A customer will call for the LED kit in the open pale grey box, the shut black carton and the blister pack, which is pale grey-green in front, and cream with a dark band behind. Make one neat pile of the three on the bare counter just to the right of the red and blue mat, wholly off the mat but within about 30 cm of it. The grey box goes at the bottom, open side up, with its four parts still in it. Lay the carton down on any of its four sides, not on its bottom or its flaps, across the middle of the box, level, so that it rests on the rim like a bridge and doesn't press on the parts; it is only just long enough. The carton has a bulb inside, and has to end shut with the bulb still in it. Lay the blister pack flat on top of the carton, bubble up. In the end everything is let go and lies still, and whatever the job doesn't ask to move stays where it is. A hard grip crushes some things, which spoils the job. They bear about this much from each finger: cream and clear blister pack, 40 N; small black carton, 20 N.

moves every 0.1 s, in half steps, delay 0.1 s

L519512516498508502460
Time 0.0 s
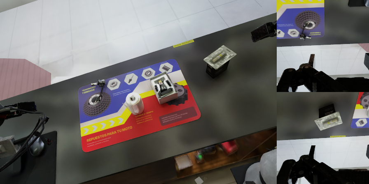C558 R577619358488587548402498478088e594578208 L388620313487587548403498477087e433579169

L538524534498518502460
L552532547498520502460
L547530544498520502460
L543526539496520501460
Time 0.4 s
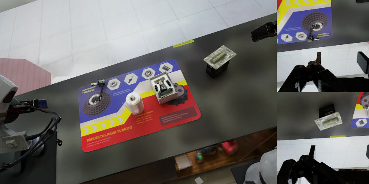C558 R577619358488587548402498478088e594578208 L396625320492588547401496489062e428574172

L545526541496520499464
L545526543496520501473
L545526543498520502482
L545526541498520502491
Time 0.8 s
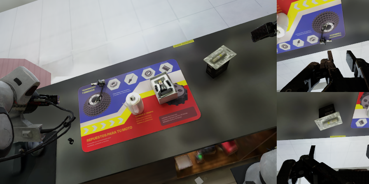C558 R577619358488587548402498478088e594578208 L407632329498589545400495506022e421567181

L545528541498520500500
L545528541496520499500
L545526541496520501500
L545526541498520502500
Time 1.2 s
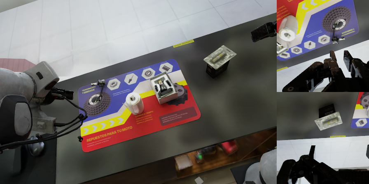C558 R577619358488587548402498478088e594578208 L415638336503590543402494520021e416561191

L545526543498520502500
L545528541496520499500
L547526544496520499500
L547526544498520502500
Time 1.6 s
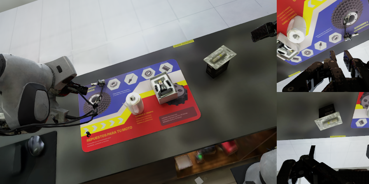C558 R577619358488587548402498478088e594578208 L425644344508592539406494534021e414555204

L545528541498520502500
L545528541496520501500
L545526543496520499500
L545526543496520499500
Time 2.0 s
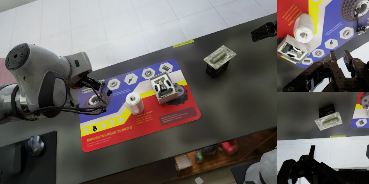C558 R577619358488587548402498478088e594578208 L436651353513593535414493550021e415552220

L545528541498520502500
L545528543498520502500
L547528544496518501500
L545526543496520499500
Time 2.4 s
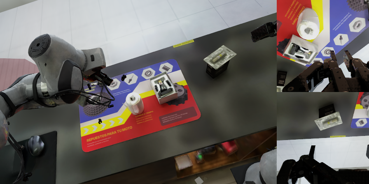C558 R577619358488587548402498478088e594578208 L446657361516594530422494562021e419551234

L545526541496520501500
L545526539496520501500
L547528542496520501500
L547528544496520499500
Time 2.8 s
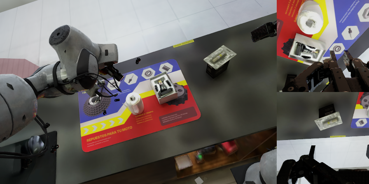C558 R577619358488587548402498478088e594578208 L455663370519595525432494574021e426553247

L545528541496520501500
L545526541496520501500
L547526542496520501500
L547528542496520499500
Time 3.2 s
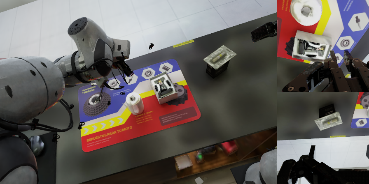C558 R577619358488587548402498478088e594578208 L465669378521596519445496583021e433557260

L547528542496520501500
L545528541496520501500
L545528541496518501500
L543532539496518499500
